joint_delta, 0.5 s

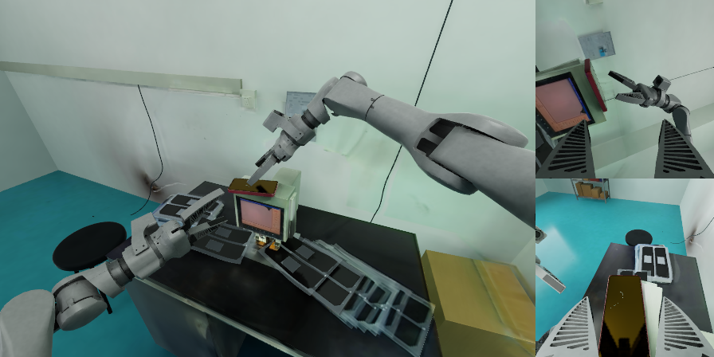R joints 9 -20 -63 -59 22 -40 69, 529 65 399, 11 65 -75, 99 -16 1, 114. L joints 80 3 -35 -108 -78 78 -28, 358 149 383, 66 -73 15, -30 -8 95, 119. Base. Camera -111 27 751, 86 -1 -51, 0 -100 1

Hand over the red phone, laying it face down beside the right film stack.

R499545448572542551458492 B500500500
